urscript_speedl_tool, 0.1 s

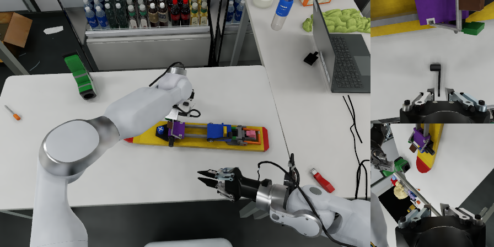R 45 692 198, -84 41 35, 8 74 -67, 19. L -2 839 581, 11 83 55, -98 0 20, 21. Camera 896, 0 88 47, 100 0 0

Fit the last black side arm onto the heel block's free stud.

speedl(in_tool([-0.005, 0.004, -0.001, 0.00, 0.00, 0.00]), a=5) # right
rq_move(204) # right
speedl(in_tool([0.005, -0.003, 0.070, 0.00, 0.00, 0.00]), a=5) # left
rq_move(197) # left
